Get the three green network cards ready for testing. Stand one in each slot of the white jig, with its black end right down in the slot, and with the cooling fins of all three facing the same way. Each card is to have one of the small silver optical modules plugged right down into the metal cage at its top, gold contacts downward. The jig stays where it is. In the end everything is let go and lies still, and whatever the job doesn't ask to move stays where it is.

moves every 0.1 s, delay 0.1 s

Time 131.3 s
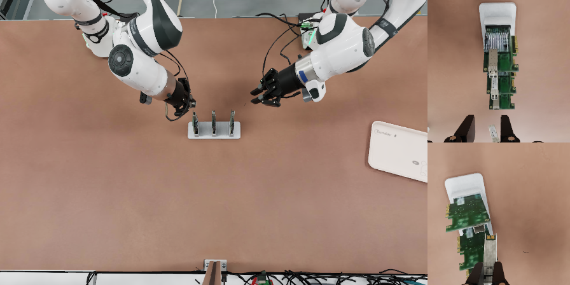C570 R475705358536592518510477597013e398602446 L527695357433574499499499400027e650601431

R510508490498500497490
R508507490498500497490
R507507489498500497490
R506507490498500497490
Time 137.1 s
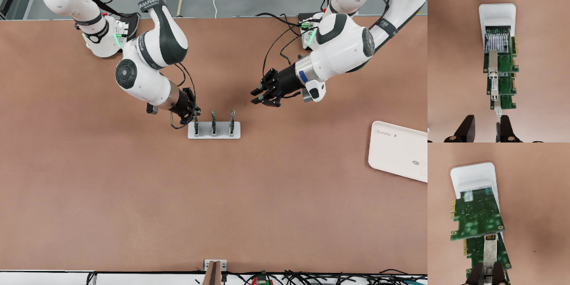C570 R479715354541590515507481598013e404606444 L527695357433574499499498400027e650601431

R497500502
R497500502
R497500502
R498500502
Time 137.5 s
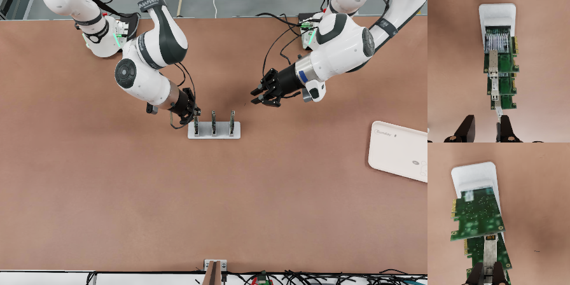C570 R478715354542590514507481598013e404606444 L527695357433574499499498400027e650601431

R498500502
R498500502
R499500502
hold
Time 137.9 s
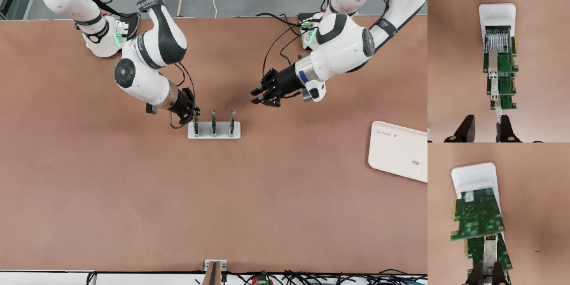C570 R478715354542590514508481598013e403606444 L527695357433574499499498400027e650601431

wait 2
R498500503498499497490
R497500504495498494490
R495501505494498491490
R495501505494499491490
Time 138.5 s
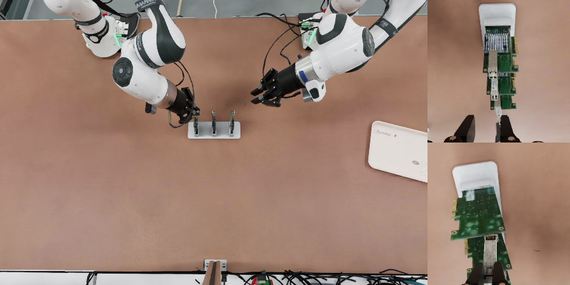C570 R478715355544589512506484598013e402605445 L527695357433574499499498400027e650601431

R494502505495500491490
R495503505495500491490
R496504505495499491490
R496505505495499491490
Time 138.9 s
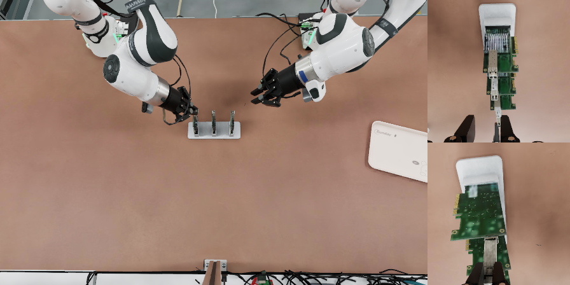C570 R476716355553585507504489599013e398602446 L527695357433574499499498400027e650601431

R496506504496499491490
R496506503496500491490
R496505502496500491490
R498502501496500491490
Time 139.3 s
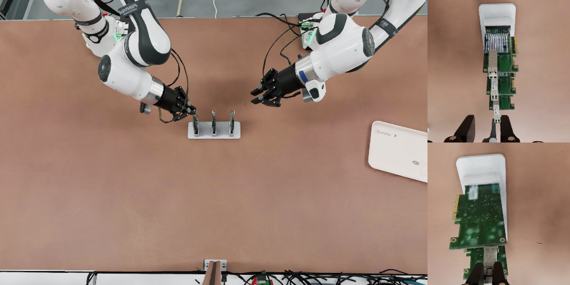C570 R474719357559581503502494600013e396601446 L527695357433574499499498400027e650601431

R501499501496500490490
R504496500496500490490
R505494499497500490490
R507493498497500491490
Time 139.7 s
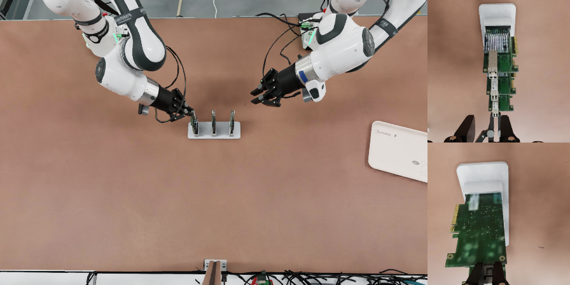C570 R472723358564577500502499600013e396601446 L527695357433574499499498400027e650601431

R507492498498500492490
R507494499499500493490
R507494498499500494490
R507494498499500495490
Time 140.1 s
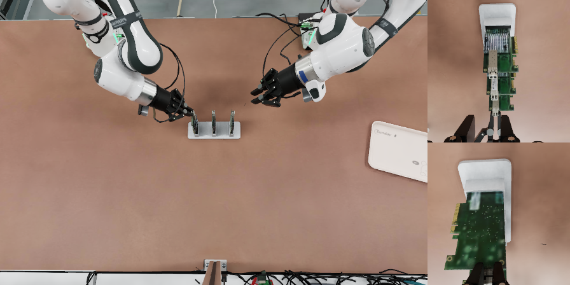C570 R472724358567574498502501600012e395601446 L527695357433574499499498400027e650601431

R507494498500500495490
R506494498500500496490
R506494498500500496490
R506494498500499497490
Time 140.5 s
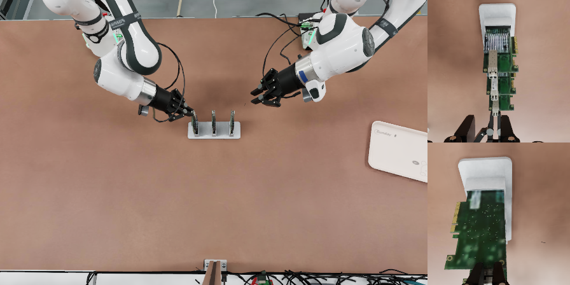C570 R472724358568573497502502600012e395601445 L527695357433574499499498400027e650601431

R506494498500499497490
R506494498501499497490
R506494498
R506494498
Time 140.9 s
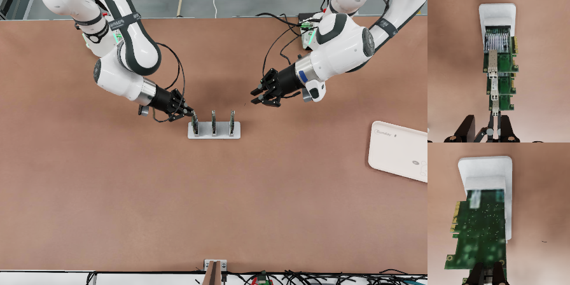C570 R472724358569572497502502600012e395601445 L527695357433574499499498400027e650601431

R506494498
R505494497
R505495497
R505495497
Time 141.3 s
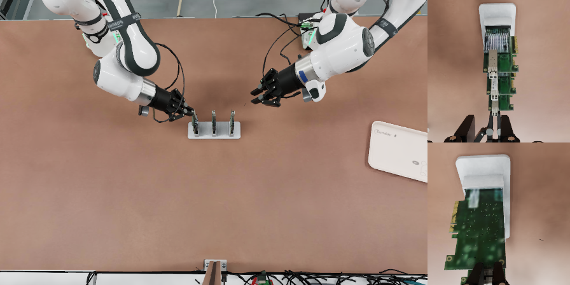C570 R472724358570572498502501600012e395601445 L527695357433574499499498400027e650601431

R504496497
R502497497
R501499498
hold
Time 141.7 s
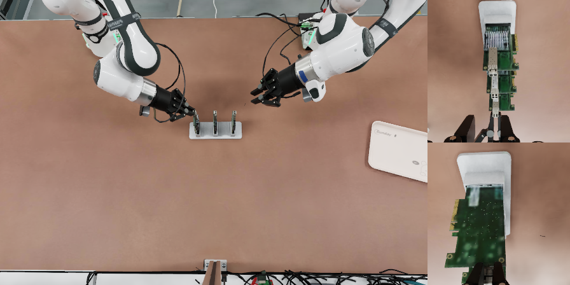C570 R473722358571571498501501600012e395601445 L527695357433574499499498400027e650601431

hold
hold
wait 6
R499502500500501500515
R499502500500501500515
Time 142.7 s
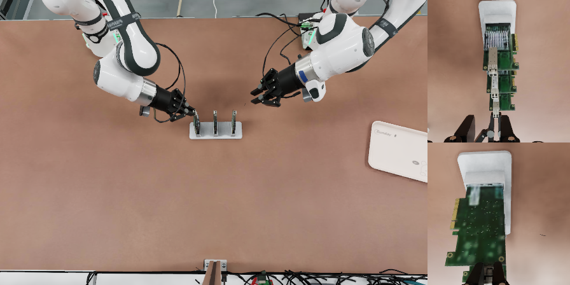C570 R474722358571571498501501600012e395601445 L527695357433574499499498400027e650601431

R499502500500500501515
R498502500500500501508
R498502500
R499502501
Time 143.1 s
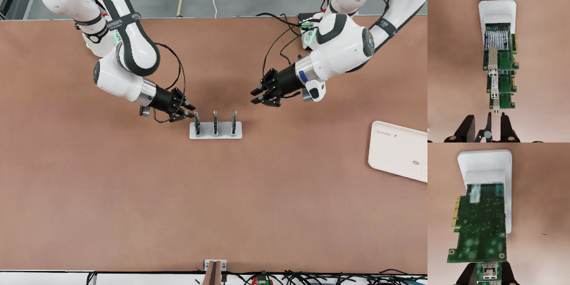C570 R474722357571570498502501600027e395601445 L527695357433574499499498400027e650601431

R499502501
R499502501
R499502501
R499502501
R499502501
R499502501
hold
R496498501
R494494501
R487487502
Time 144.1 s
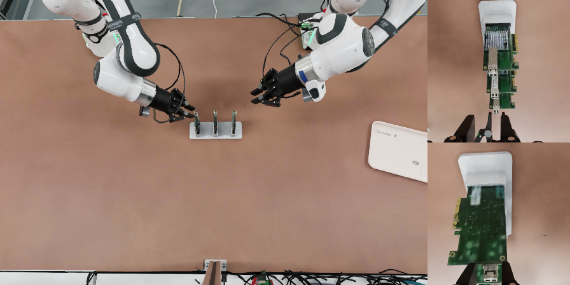C570 R473722357571571498502501600027e395601445 L527695357433574499499498400027e650601431

R482480503
R479466505499499499500
R479453508
R478443511499499497500
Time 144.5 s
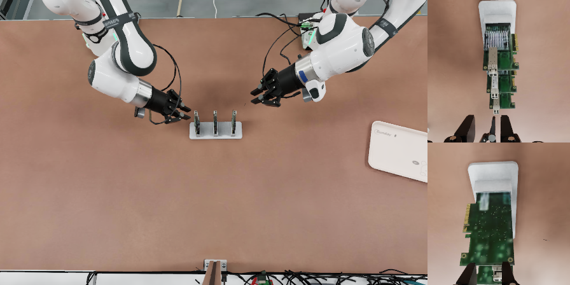C570 R469720355569573498501502600027e392600445 L527695357433574499499498400027e650601431

R478437513498500497500
R477435515500501496500
R477435516502501496500
R484452516502501495500
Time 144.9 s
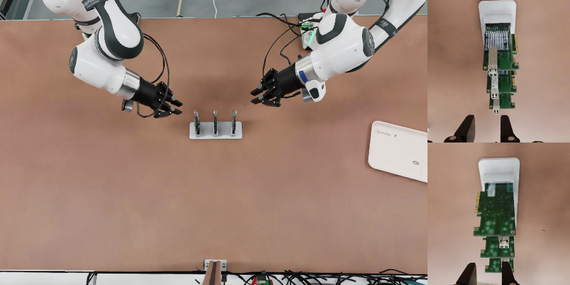C570 R463707354568574497501503600027e380595448 L527695357433574499499498400027e650601431

R490468514501500495500
R494484512500500497500
R496493509
R497495507
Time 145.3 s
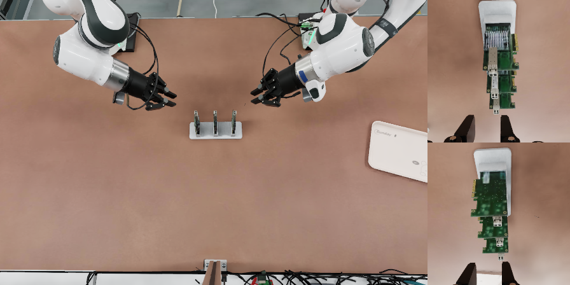C570 R460696356570571498502501600027e367592450 L527695357433574499499498400027e650601431

R498494506
R500493506
R500492506
R500493504
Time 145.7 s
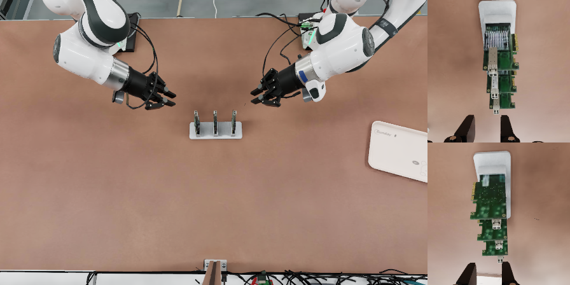C570 R459697357569572498502501600027e366592451 L527695357433574499499498400027e650601431

R499496502
hold
hold
R500503498
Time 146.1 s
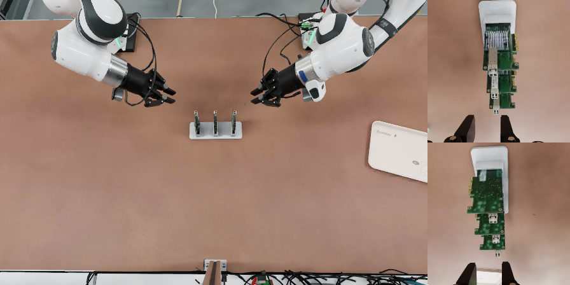C570 R459695359571571498502501600027e363592451 L527695357433574499499498400027e650601431

R500503498
R500502498
R500502498
R500502498
R500502498
R500502498
R500502498
R500502498
R500502498
R500502498
R500502498
R500502498
R500502498
R500501498
R501500498
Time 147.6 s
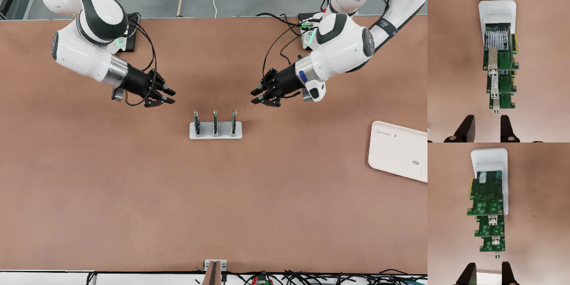C570 R459695359570571498502501600027e363592451 L527695357433574499499498400027e650601431

R501499498
R501498498
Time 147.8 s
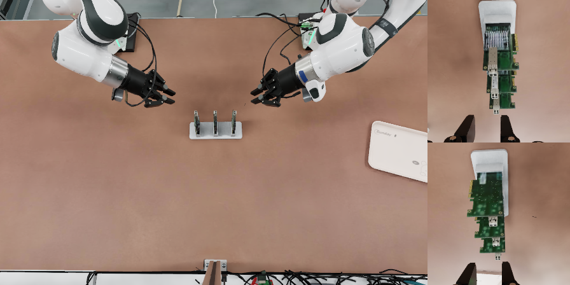C570 R459696358570571498502501600027e363592451 L527695357433574499499498400027e650601431

done
